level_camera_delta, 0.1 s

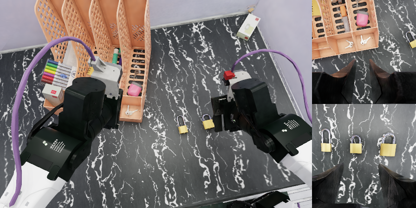R 206 621 188, -12 82 56, 98 1 20, 64. L -119 549 193, 19 69 70, 96 0 -26, 23. Camera 753, -1 94 34, 100 1 0

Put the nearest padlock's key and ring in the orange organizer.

R500500500500500500499 L493484503504496500501
